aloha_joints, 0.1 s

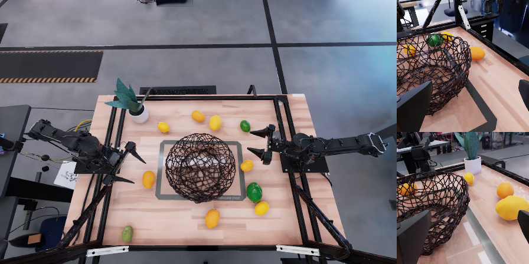R joints 2 13 -1 2 18 13, 46 -218 163, 28 94 -18, 94 -31 -16, 80. L joints -20 13 16 -21 5 3, -96 249 203, -41 -86 -31, -90 44 -4, 80. Camera -253 14 919, 41 0 -91, 0 -100 0
[-0.356, 0.234, 0.287, -0.360, 0.086, 0.060, 1.00, 0.037, 0.222, -0.011, 0.043, 0.322, 0.225, 1.00]

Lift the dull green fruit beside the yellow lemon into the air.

[-0.563, 0.456, 0.439, -0.473, 0.039, 0.135, 1.00, 0.037, 0.222, -0.011, 0.043, 0.322, 0.225, 1.00]
